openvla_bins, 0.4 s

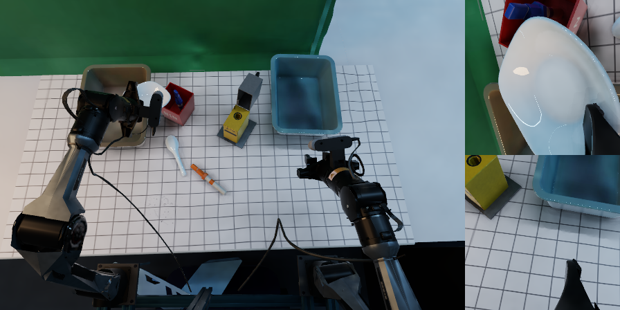R 218 7 710, -10 -35 93, 99 -14 6, 39. L -261 -125 779, 5 -11 99, -16 98 12, 6. Camera 878, 1 -33 -94

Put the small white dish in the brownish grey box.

128 128 128 128 128 128 103 95 114 141 124 121 111 0
